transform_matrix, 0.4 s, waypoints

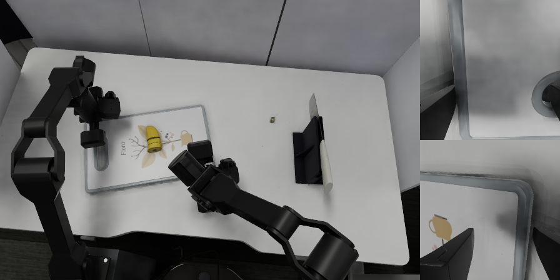R 301 23 39, 53 13 -83, -80 -24 -55, 47. L 407 345 15, -6 -2 -100, -96 -27 6, 69. Camera 36 -12 896, 38 2 -92, 9 -100 1
right matrix: 0.271 -0.800 0.535 0.301 -0.962 -0.236 0.135 0.023 0.018 -0.551 -0.834 0.039; gripper: 0.047
left matrix: 0.271 -0.961 -0.063 0.407 -0.963 -0.271 -0.016 0.345 -0.002 0.065 -0.998 0.015; gripper: 0.069

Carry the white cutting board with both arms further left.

right matrix: 0.259 -0.797 0.546 0.295 -0.966 -0.223 0.132 0.021 0.017 -0.561 -0.828 0.052; gripper: 0.046
left matrix: 0.277 -0.960 -0.030 0.409 -0.961 -0.277 -0.007 0.345 -0.002 0.031 -1.000 0.018; gripper: 0.086
